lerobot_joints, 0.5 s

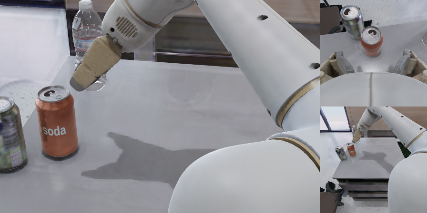R joints 16 24 24 48 18 81 -43, 617 116 179, 11 63 -77, 98 -17 0, 95. Camera -104 -98 582, 83 11 -54, 14 -99 0
{"j1.pos": 15.6, "j2.pos": 23.5, "j3.pos": 23.6, "j4.pos": 48.0, "j5.pos": 17.6, "j6.pos": 80.7, "j7.pos": -43.5, "grip.pos": 56}

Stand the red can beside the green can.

{"j1.pos": 15.7, "j2.pos": 23.4, "j3.pos": 23.5, "j4.pos": 47.9, "j5.pos": 17.8, "j6.pos": 80.9, "j7.pos": -43.3, "grip.pos": 56}
